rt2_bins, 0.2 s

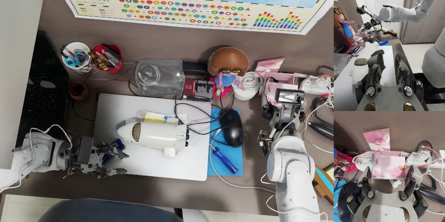R 502 -377 97, 90 -6 -43, -3 -100 7, 102. L 262 63 134, -3 -100 0, -100 3 0, 29. Camera 203 -59 1029, 23 2 -97, 9 -100 0

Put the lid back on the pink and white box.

0 143 127 127 128 128 128 50 128 128 128 128 128 128 190
